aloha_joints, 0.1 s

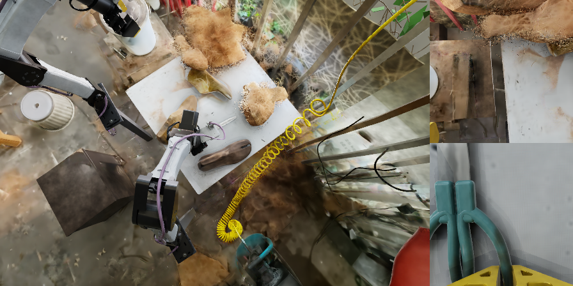R joints 48 113 68 -35 13 49, 279 -53 13, 28 -2 -96, -4 -100 1, 7. L joints 12 77 95 -81 6 9, 280 351 310, 47 -1 -88, 2 -100 2, 90. Camera 236 -235 912, 10 16 -98, 85 -53 0
[0.204, 1.337, 1.666, -1.415, 0.106, 0.154, 0.96, 0.845, 1.965, 1.184, -0.617, 0.224, 0.861, 0.08]

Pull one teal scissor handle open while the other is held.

[0.119, 1.290, 1.540, -1.319, 0.202, 0.015, 0.89, 0.843, 1.906, 1.218, -0.675, 0.227, 0.859, 0.00]
